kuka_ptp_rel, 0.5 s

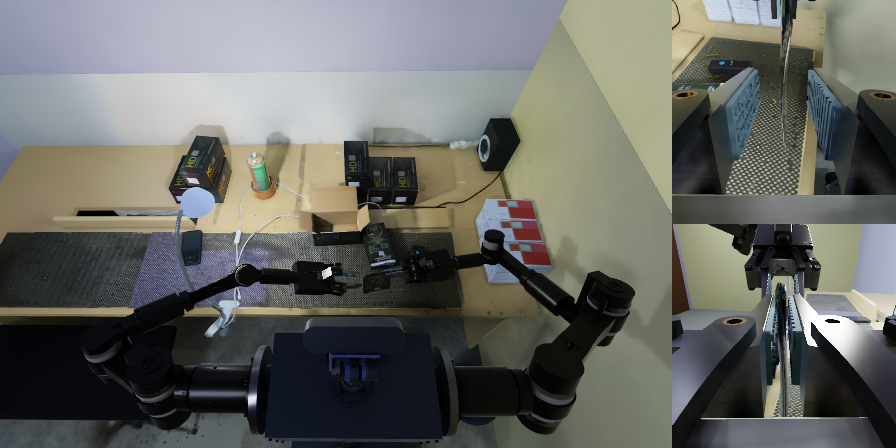R joints -29 40 -68 -3 -82 62, 378 -128 225, -17 98 3, 98 17 0, 6. L joints 23 31 -112 54 -26 -116, 359 -20 213, 16 -88 -45, -98 -17 0, 30. Camera -106 18 1300, 53 2 -85, 1 -100 -2

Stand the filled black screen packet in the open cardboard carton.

R: GRIP(4.6)
L: PTP_REL {A1 1.14, A2 2.28, A3 1.84, A4 -0.41, A5 0.96, A6 1.21}
L: GRIP(32.0)
